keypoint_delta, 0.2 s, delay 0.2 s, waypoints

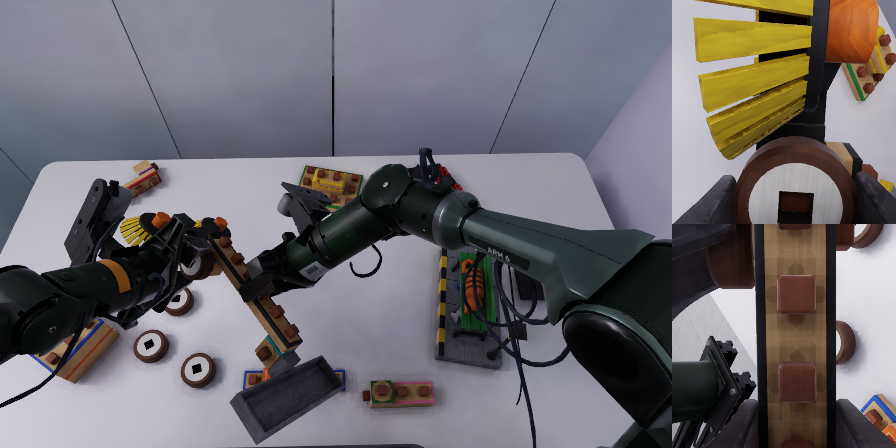R -103 517 239, -76 62 -21, 49 75 45, 31. L -196 506 275, 32 73 60, 55 -66 51, 51. Camera 704, 0 83 55, 100 0 0

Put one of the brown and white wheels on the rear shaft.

R501501501515523514485477486 L499500500509488508494509494
